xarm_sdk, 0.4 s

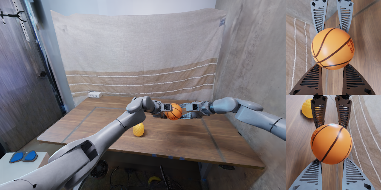R 725 -245 174, 69 42 -59, 66 -5 75, 70. L 733 -147 170, 63 -51 -59, -66 5 -75, 70. Base. Camera 46 26 648, 90 -1 -44, -1 -100 -1
right.set_servo_cartesian([724.7, -245.1, 173.7, 128.0, -18.3, 107.5])
right.set_gripper_position(499)
left.set_servo_cartesian([732.5, -146.8, 169.9, -128.2, -18.1, -115.4])
left.set_gripper_position(494)
base.move(0.0, 0.0, 0.0)

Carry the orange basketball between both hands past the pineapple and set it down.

right.set_servo_cartesian([724.4, -295.6, 101.4, 127.8, -18.2, 107.2])
right.set_gripper_position(494)
left.set_servo_cartesian([734.1, -195.2, 100.4, -127.6, -17.6, -116.4])
base.move(0.0, -0.1, -0.1)
